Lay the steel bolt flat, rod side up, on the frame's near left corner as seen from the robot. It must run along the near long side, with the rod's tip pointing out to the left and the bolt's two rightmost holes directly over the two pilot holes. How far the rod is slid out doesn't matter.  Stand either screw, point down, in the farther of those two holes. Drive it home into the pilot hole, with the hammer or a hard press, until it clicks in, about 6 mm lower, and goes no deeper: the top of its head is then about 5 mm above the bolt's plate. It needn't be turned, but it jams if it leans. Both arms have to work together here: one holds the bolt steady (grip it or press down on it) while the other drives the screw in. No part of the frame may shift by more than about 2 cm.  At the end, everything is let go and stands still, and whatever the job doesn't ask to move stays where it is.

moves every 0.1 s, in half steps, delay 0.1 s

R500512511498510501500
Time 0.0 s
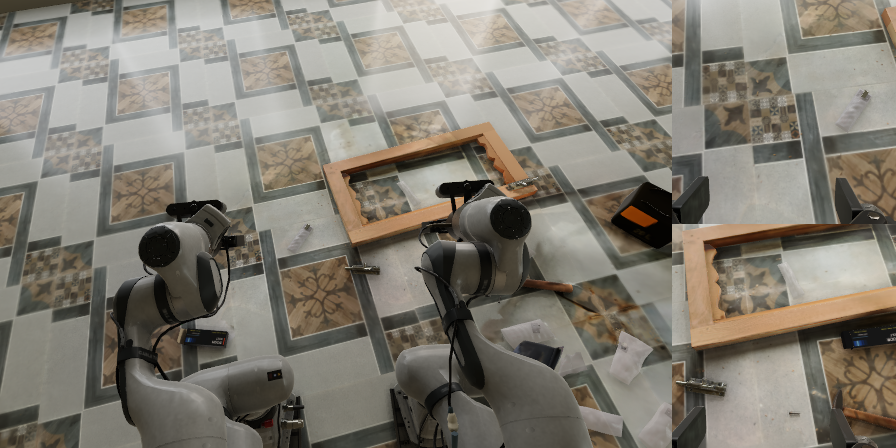C560 R572715372497589546600499507089e571666222 L424716361495589546600501510089e458664214

R500524520496522500500
R499538533496536500500
R502550545495546498500
R507560550493552499500
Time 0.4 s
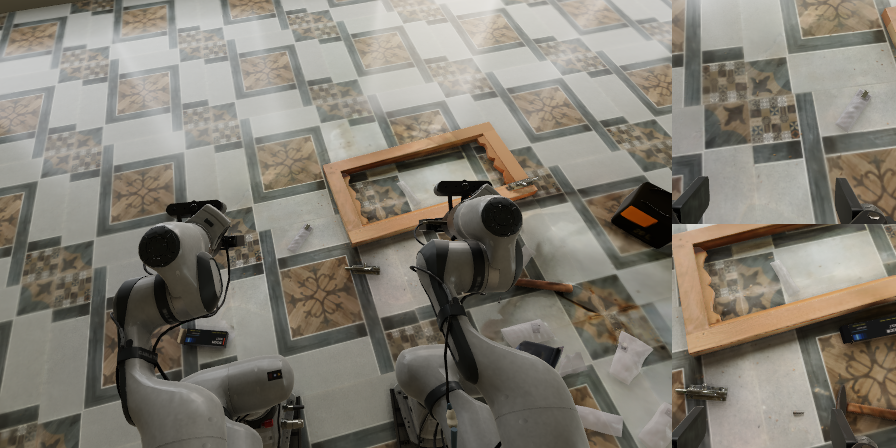C560 R570719374502589545600501494089e568662225 L424716361495589546600501510089e458664214

R507566551493556499500
R507568551494558501500
R505568550496558500500
R504568549498558501500
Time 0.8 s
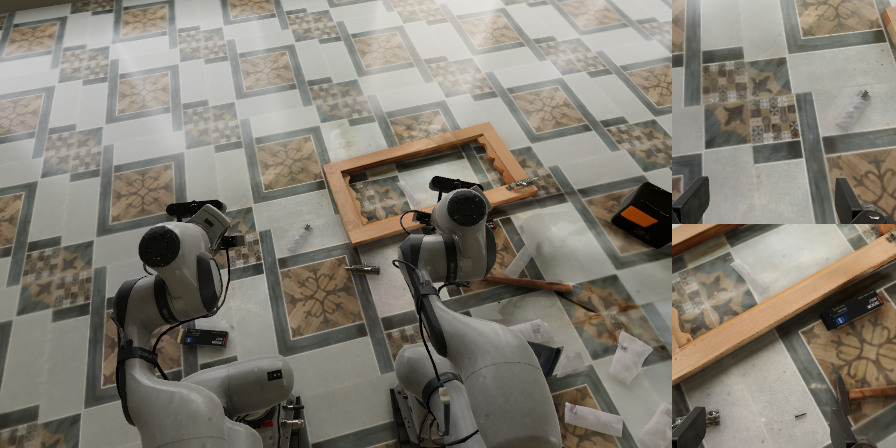C560 R571729380515590540594499467089e559653236 L424716361495589546600501510089e458664214

R501566548498556501500
R500566546501556502500
R500568544502556499500
R501570541504556498491
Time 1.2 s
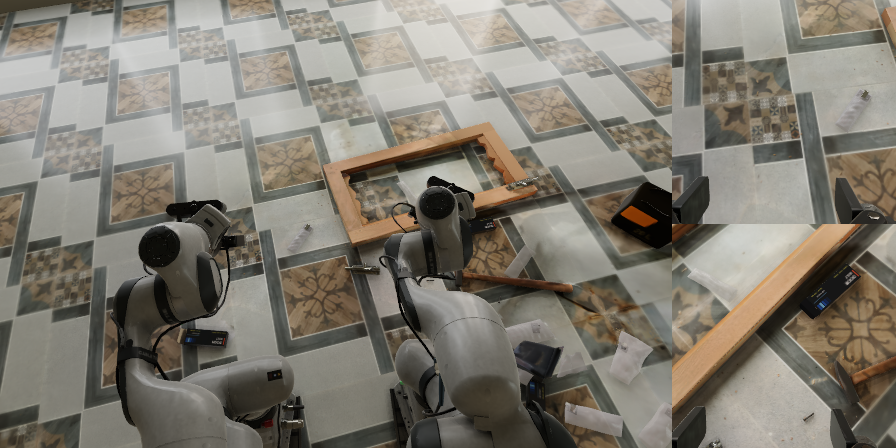C560 R571740384525591534581500441089e550647248 L424716361495589546600501510089e458664214

R500572539505556496491
R500576535508556492484
R499578533509554490491
R499582527508554488484
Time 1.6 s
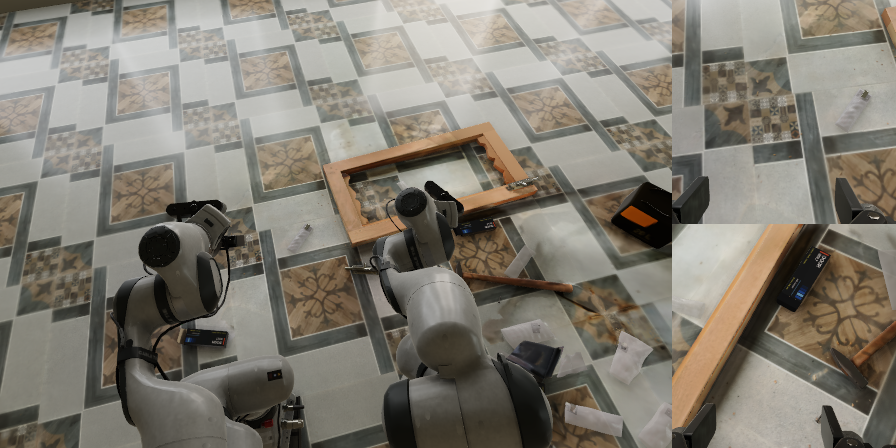C560 R570752387537589528561499421070e543643262 L424716361495589546600501510089e458664214

R496586521510552487491
R496588515511550484484
R494590511511548484491
R494564511509536490493
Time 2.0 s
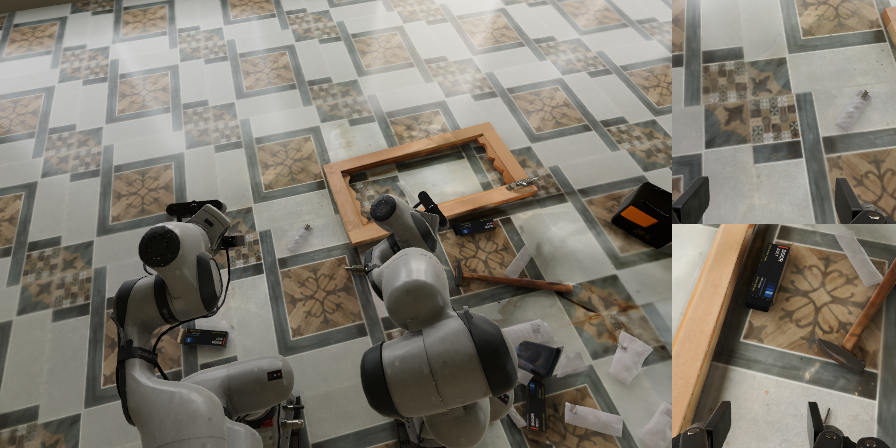C560 R570766387551584520539498408052e536642277 L424716361495589546600501510089e458664214

R493564505508534488491
R495564498506534484491
R498558495505530482493e495508588
R496562486504528479491e472520580
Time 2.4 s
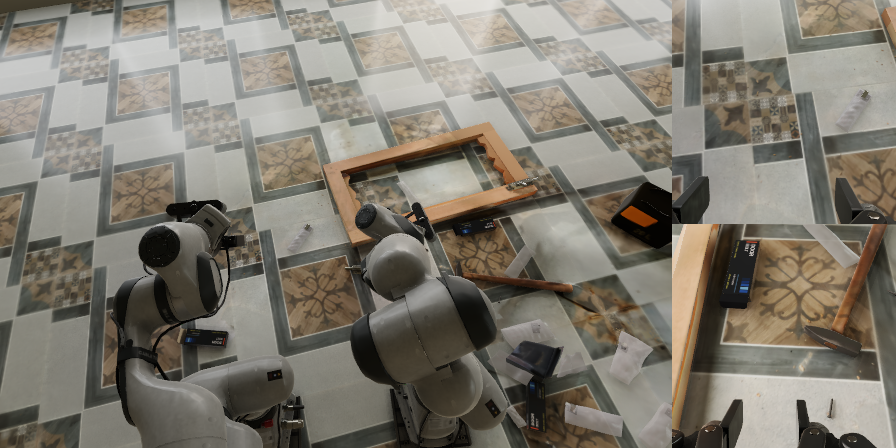C560 R569777385559579514523500403043e532644289 L424716361495589546600501510089e458664214

R498564481503528477490
R500558480503526477491
R504556474504524474490
R508552473503522472491
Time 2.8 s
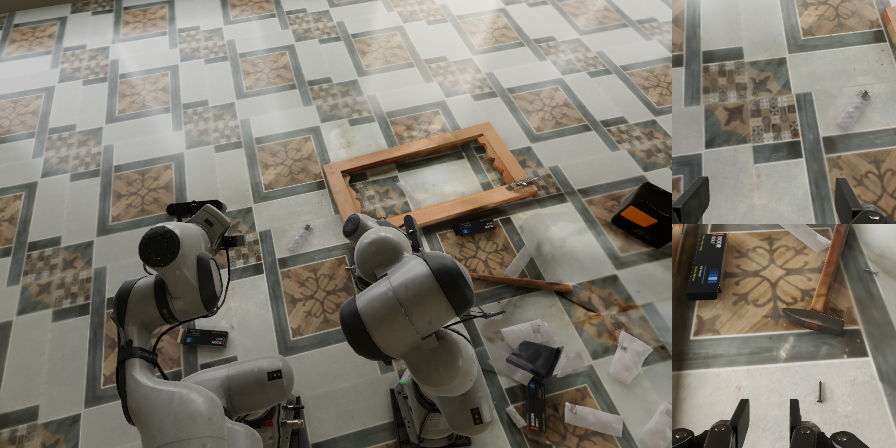C560 R567788380566575507511500401033e526648298 L424716361495589546600501510089e458664215

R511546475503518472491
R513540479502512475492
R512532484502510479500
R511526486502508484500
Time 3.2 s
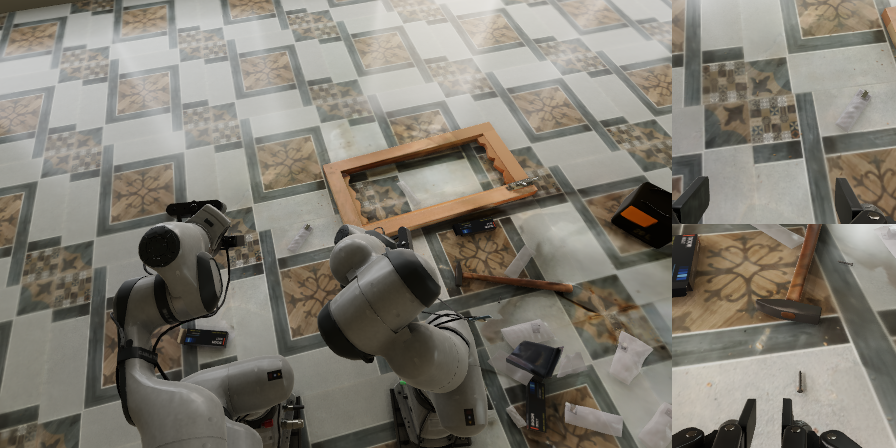C560 R567795375572569503505500400019e517654300 L424716361495589546600501510089e458664215

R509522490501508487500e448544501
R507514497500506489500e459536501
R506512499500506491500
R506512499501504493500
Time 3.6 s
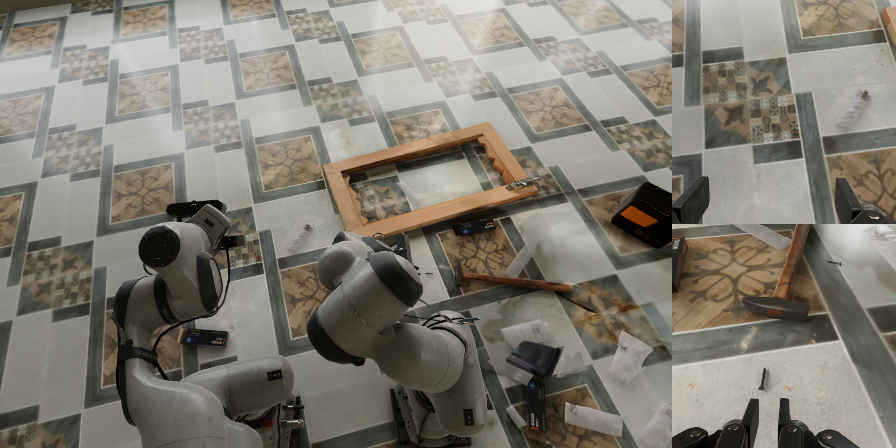C560 R567798373575567502503500400019e512658300 L424716361495589546600501510089e458664215

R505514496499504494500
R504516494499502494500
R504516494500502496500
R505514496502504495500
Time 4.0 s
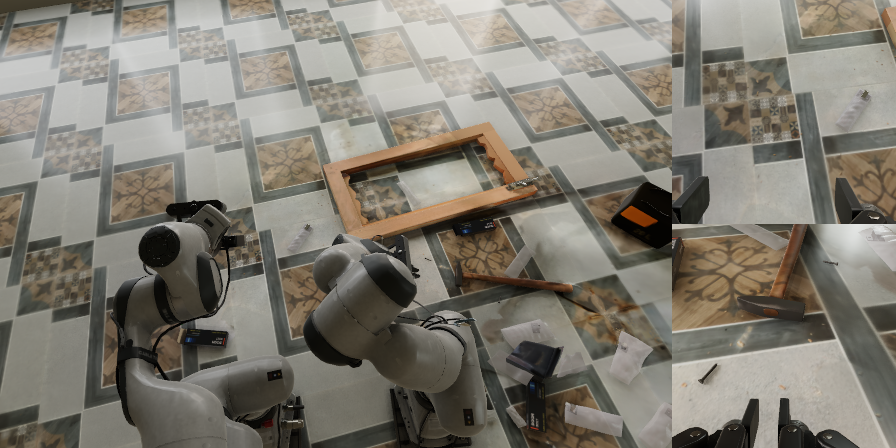C560 R567799371576565502503499400019e511659300 L424716361495589546600501510089e458664215

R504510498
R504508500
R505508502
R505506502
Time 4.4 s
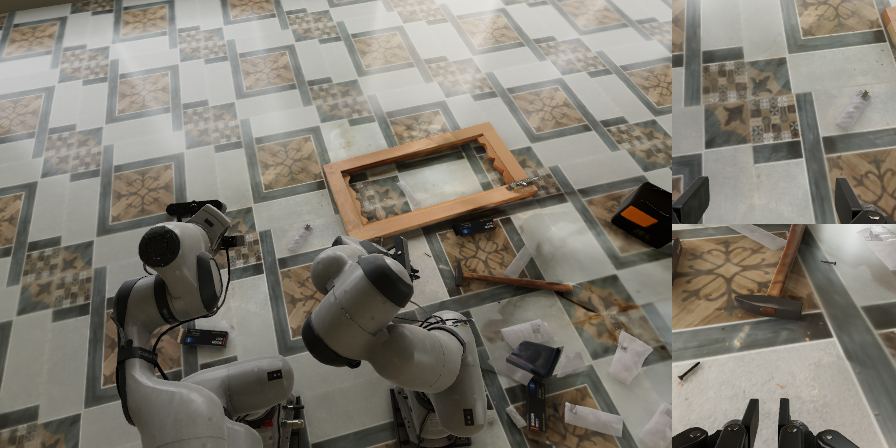C560 R567799371576565502502500400019e510660300 L424716361495589546600501510089e458664215

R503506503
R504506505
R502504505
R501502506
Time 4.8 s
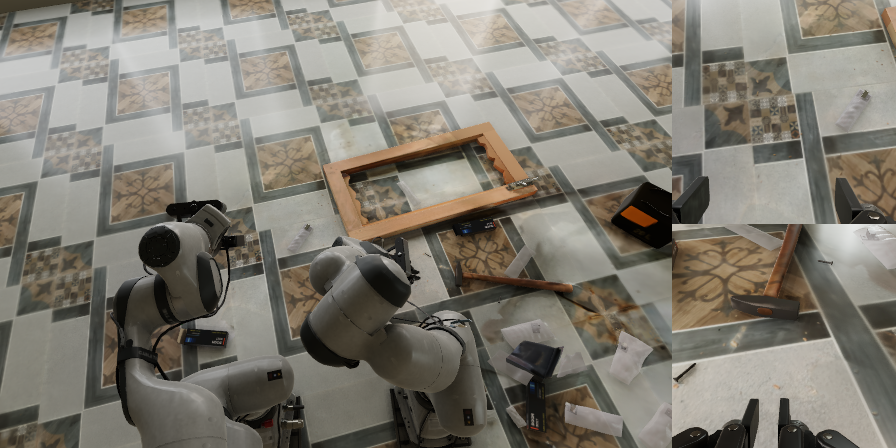C560 R568800371577564501501500400019e509661300 L424716361495589546600501510089e458664215

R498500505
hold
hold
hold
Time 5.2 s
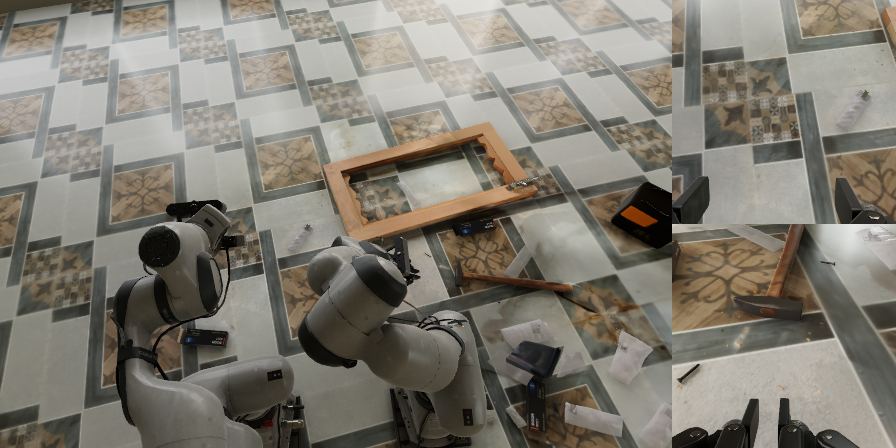C560 R568800371577564501501501400019e508662301 L424716361495589546600501510089e458664215

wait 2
R509500511498510501500
R515500524498518501500
R524500540498528501500
R529500551497532499500
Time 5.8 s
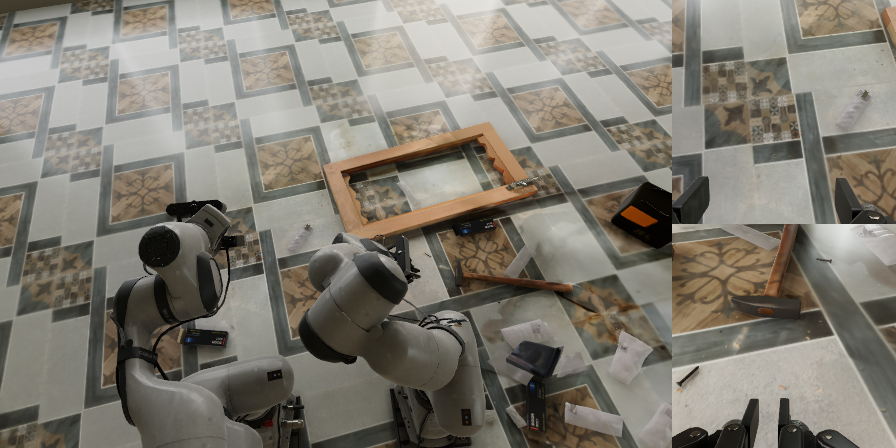C560 R569801373576565496493502400019e508663305 L424716361495589546600501510089e458664215

R531500556495534498500
R531502556495534498500
R528502553497532497500
R525502552497530497500e493550562
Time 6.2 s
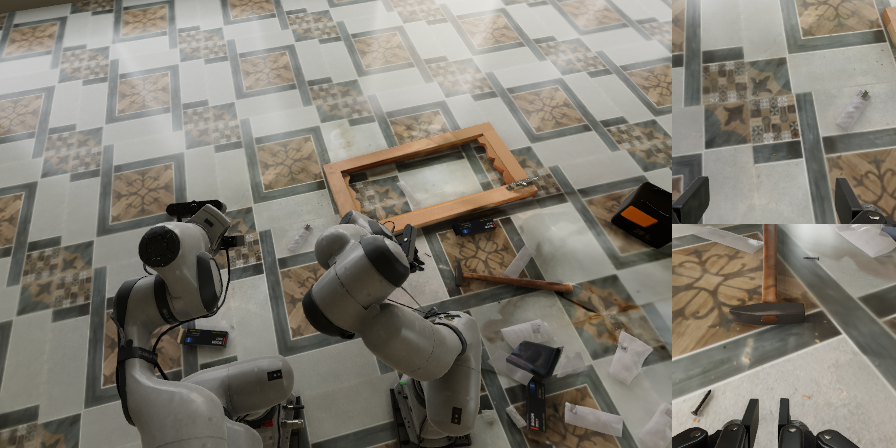C560 R574801381573566481474501403019e510667315 L424716361495589546600501510089e458664215

R522502549496528495500
R521502548496526495500
R520504546496522495500
R519506544495522498500
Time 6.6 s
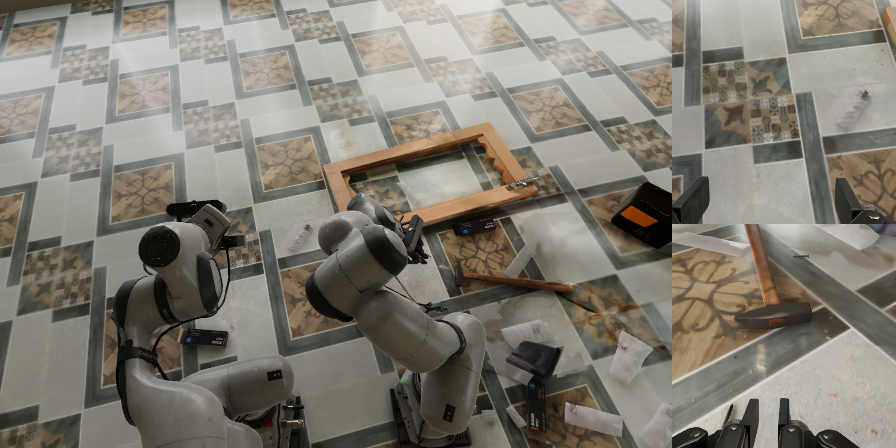C560 R577802387570565471460501408019e510673324 L424716361495589546600501510089e458664215

R518506540495520498500
R517506538495520498500
R513508534497516497500
R509512531497512499500
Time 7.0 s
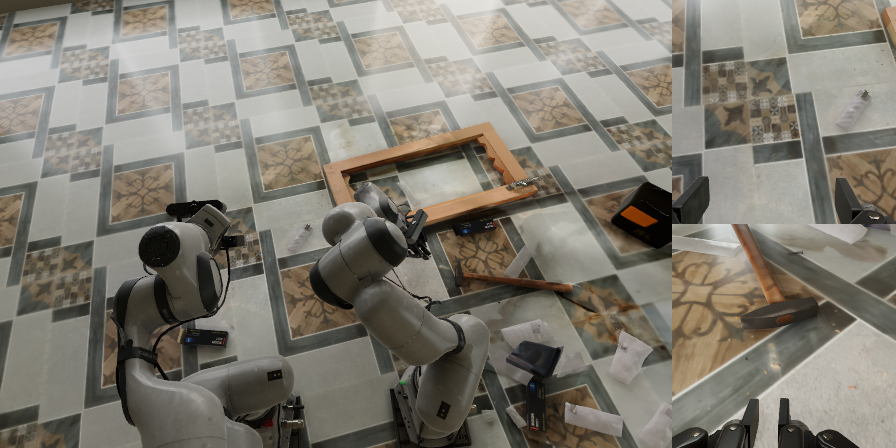C560 R579804391566565462450501413019e512678331 L424716361495589546600501510089e458664215

R505508522497506499500
R503506516
R501506513497502499500
R500502511
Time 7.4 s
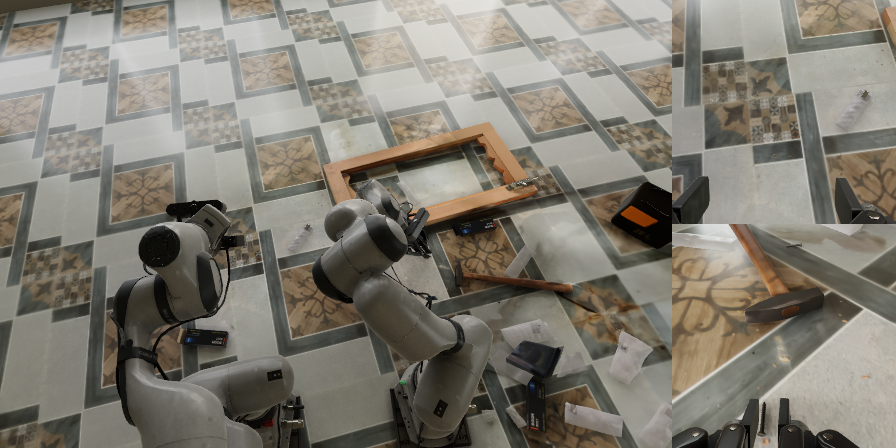C560 R580807393565565460448501415019e512681334 L424716361495589546600501510089e458664215

R500502511e492520506
R502502510e492520506
R502502510
R502504510
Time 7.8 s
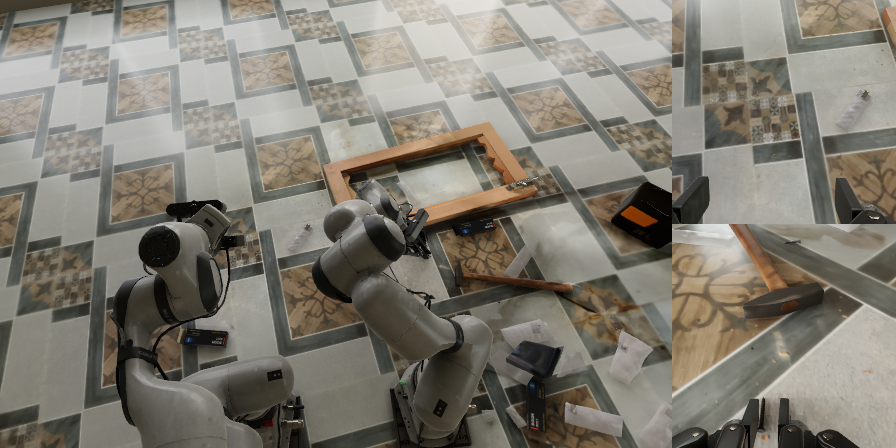C560 R580808393565564460447500415019e512683335 L424716361495589546600501510089e458664215

R502506510
R502508510
R502508510
R502508510
R502508510
R502508510
R502508510
R502508510
R502508510
R502508510
R502502510
R502496510
R500496511
R500496511500502500500
R499496513
R498496514
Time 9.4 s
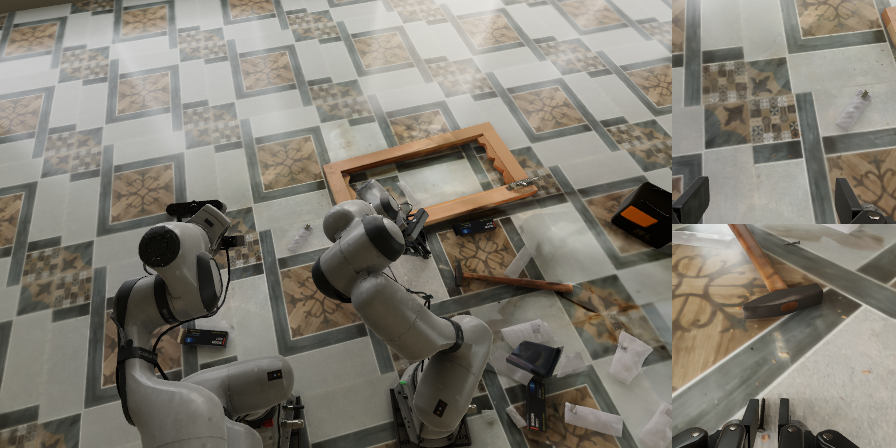C560 R580808393565564459446500416019e512683335 L424716361495589546600501510089e458664215

R498496514
R498496514
R498498514
R498498514
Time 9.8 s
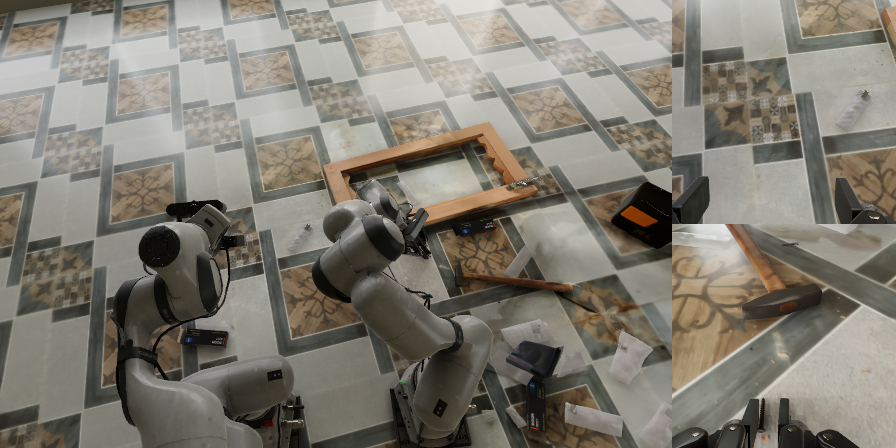C560 R580808393565564458446500416019e512684335 L424716361495589546600501510089e458664215

R499500513
R499500512
R499500512
R499502512
R499502512
R499502512
R499502512
R499502512
R499502512
R499502512
R499502512
R499502512
R499496512
R499492512
R499488513
R498484516
R499484518
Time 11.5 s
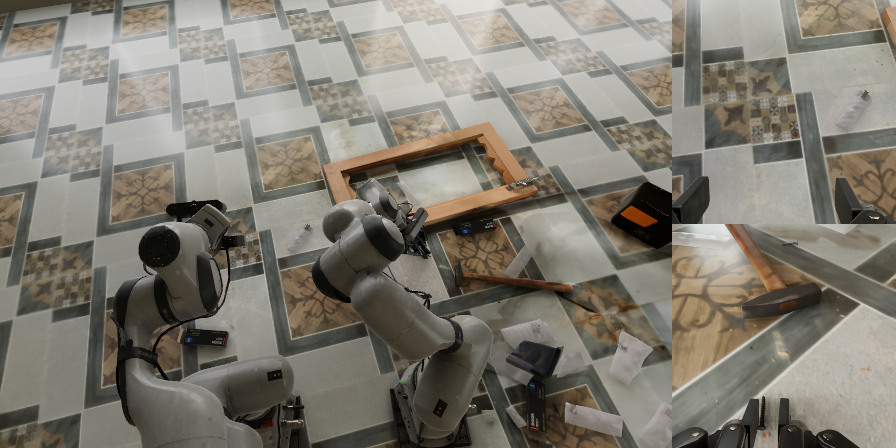C560 R579808394564564458446500416019e512684335 L424716361495589546600501510089e458664215

R502484519
R506484515
R507484512
R508484508
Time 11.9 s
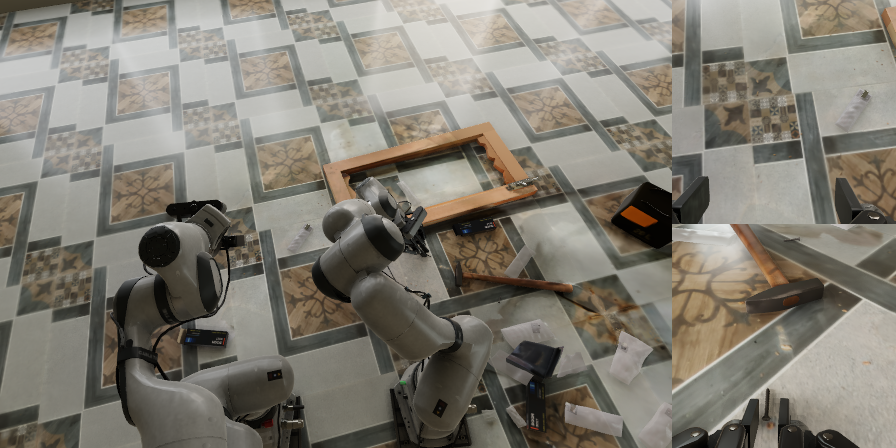C560 R579808395564565459446500416019e512684336 L424716361495589546600501510089e458664215

R508484508
R508484508
R508484508
R507486506
R505490502
R503494501
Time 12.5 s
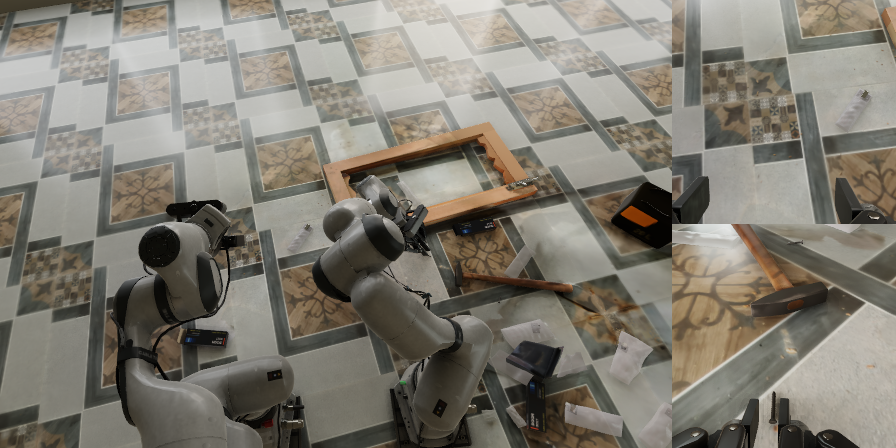C560 R580807396564564459446500416019e512684336 L424716361495589546600501510089e458664215

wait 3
R500500496
R501500493
R500500491
R502502490
R502502490
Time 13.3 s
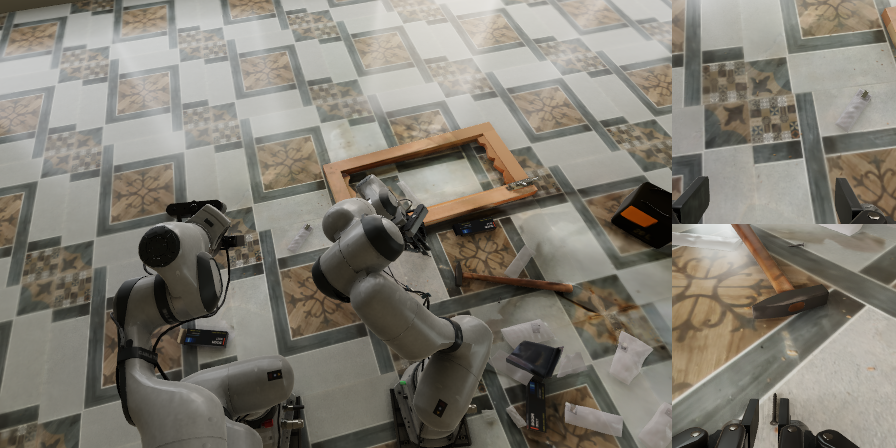C560 R580807396565564458446500416019e511685336 L424716361495589546600501510089e458664215

R502504490
R502506490
R500508491
R500508491
R499510492
R499510494
R498510495
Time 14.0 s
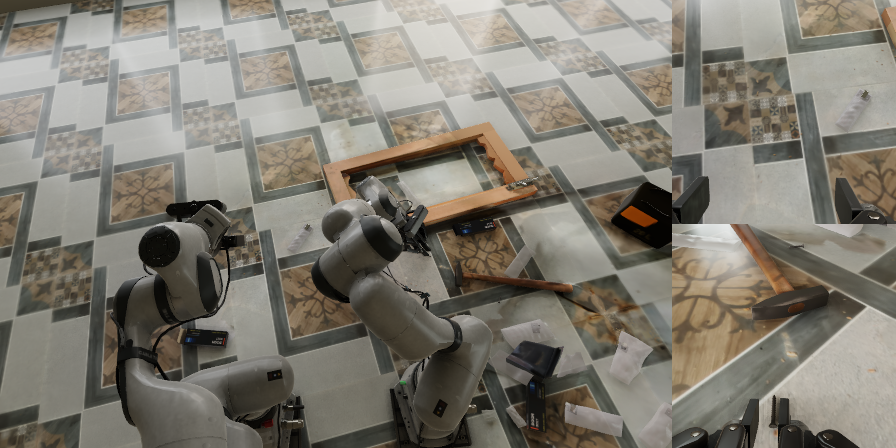C560 R580807395565563458446500416019e511685336 L424716361495589546600501510089e458664215

R498510495
R498512495
R496510495
R496510495
R497510497
R497510497
R497508497
R497508497
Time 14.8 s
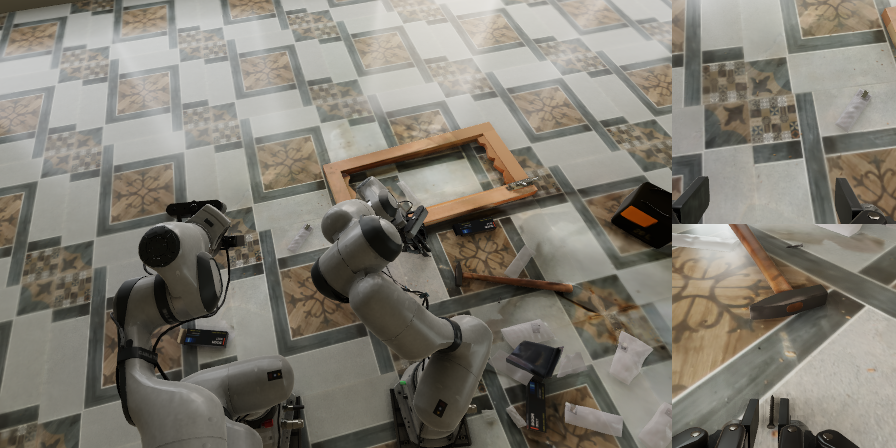C560 R580808395565563458446500416019e511686336 L424716361495589546600501510089e458664215

R499506498
R500506500
hold
hold
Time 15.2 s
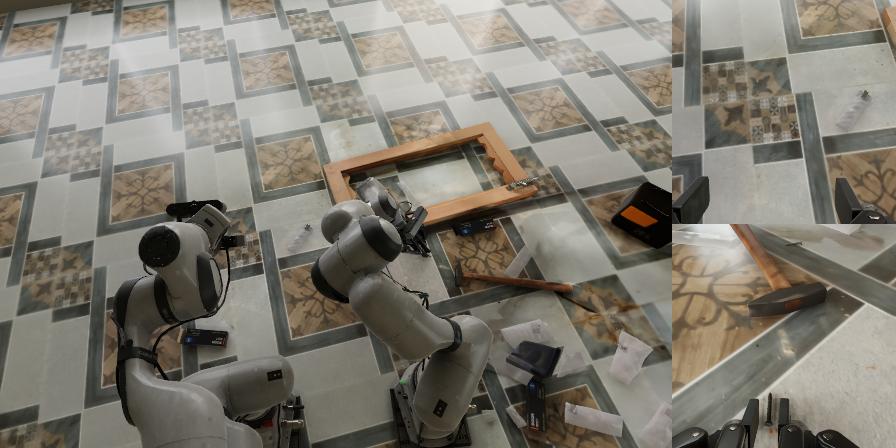C560 R580808395565563458446499416019e511686336 L424716361495589546600501510089e458664215

R500502500
R500500500
R500500500503502501480
R500500500503502501480
R500500500503502501483
R500500500503502501493
